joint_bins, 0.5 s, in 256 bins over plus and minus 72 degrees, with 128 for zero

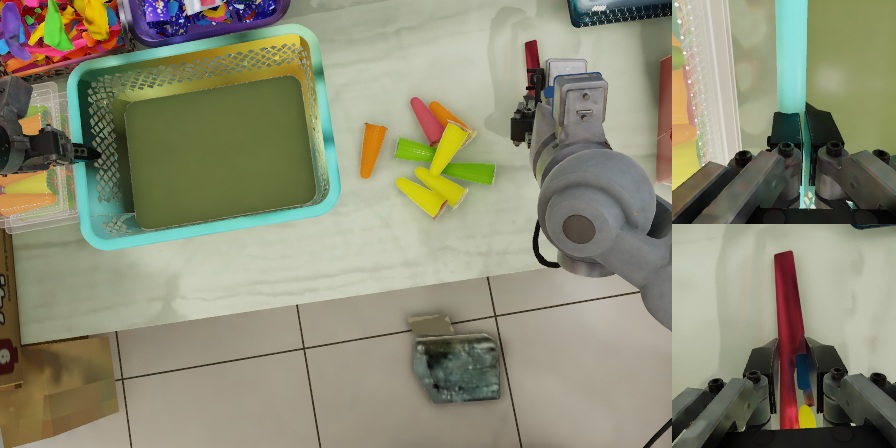R joints -42 44 -18 105 91 -28 61, 509 -245 231, 56 -9 -83, -15 -99 1, 19. L joints -49 -58 143 -73 -146 33 22, 533 307 281, 9 -32 -94, -4 -95 32, 3. Camera 293 -54 1090, 12 9 -99, -17 -98 -11

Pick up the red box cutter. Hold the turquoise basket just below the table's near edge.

133 125 127 134 136 127 134 0 109 132 133 108 127 127 121 0
